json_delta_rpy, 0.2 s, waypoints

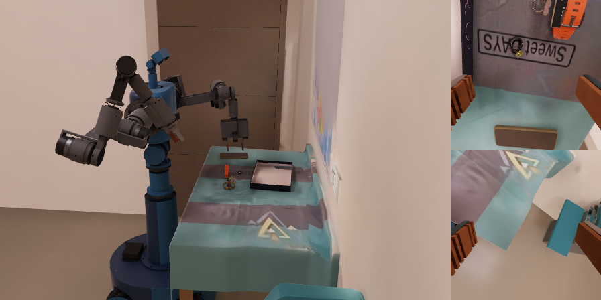R 217 -487 382, 57 0 -82, 48 -81 33, 68. L 372 114 137, 5 5 -100, -99 -15 -6, 68. Camera 517 -1776 818, -10 93 -34, 99 10 0

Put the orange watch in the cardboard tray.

{"right": {"position": {"x": -0.1, "y": 0.2, "z": 0.0}}, "left": {"position": {"x": -25.5, "y": -42.5, "z": -30.1}, "rotation": {"roll": -1.6, "pitch": 2.4, "yaw": -4.6}}}
